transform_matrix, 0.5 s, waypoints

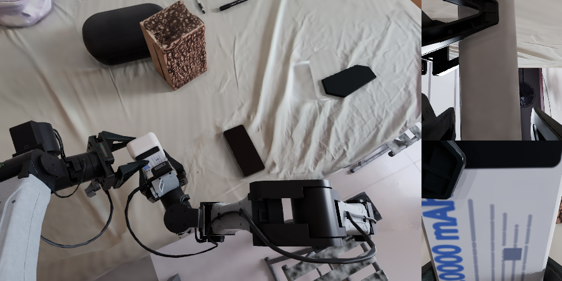R 334 121 110, 99 12 -2, 12 -99 -3, 67. L 342 141 184, 10 -85 -52, 99 12 0, 61. Camera 119 56 708, 32 -14 -94, -41 -91 0
right matrix: 0.026 0.124 0.992 0.334 -0.023 -0.992 0.124 0.121 0.999 -0.026 -0.023 0.110; gripper: 0.067
left matrix: -0.064 0.993 0.102 0.342 0.512 0.120 -0.850 0.141 -0.856 -0.003 -0.516 0.184; gripper: 0.061

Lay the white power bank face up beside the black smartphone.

right matrix: 0.045 0.130 0.990 0.334 -0.040 -0.990 0.132 0.099 0.998 -0.046 -0.039 0.106; gripper: 0.027
left matrix: -0.069 0.992 0.102 0.335 0.529 0.123 -0.840 0.169 -0.846 -0.004 -0.533 0.195; gripper: 0.062
